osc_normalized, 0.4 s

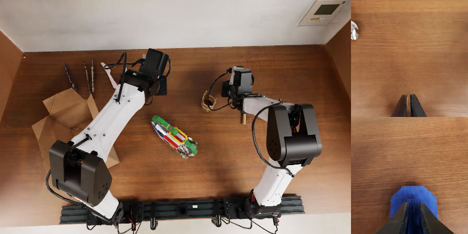R 518 -238 31, 70 -5 -71, -7 -100 0, 11. L 440 99 172, 51 1 -86, 1 -100 -1, 4. Camera 67 31 793, 36 -2 -93, -3 -100 0

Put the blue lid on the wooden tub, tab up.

[-0.330, 0.123, 0.182, -0.003, -0.013, -0.214, 0.91, 0.000, 0.000, 0.000, 0.000, 0.000, 0.000, 0.91]
